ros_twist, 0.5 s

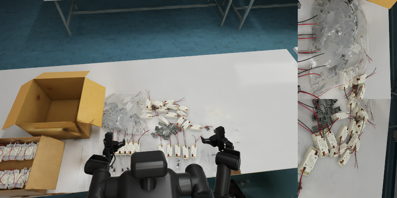R 358 -427 198, 75 34 -57, 39 -92 -2, 107. L 359 212 186, 79 -16 -59, -17 -98 3, 107. Camera -106 1 1375, 55 -2 -83, -5 -100 0

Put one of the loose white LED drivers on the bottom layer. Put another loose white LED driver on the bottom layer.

right_twist: {linear: {x: -0.025, y: -0.005, z: -0.012}, angular: {x: -0.19, y: 0.11, z: 0.36}}
right_gripper: {position: 0.037}
left_twist: {linear: {x: -0.006, y: 0.000, z: -0.008}, angular: {x: 0.14, y: 0.11, z: -0.48}}
left_gripper: {position: 0.039}
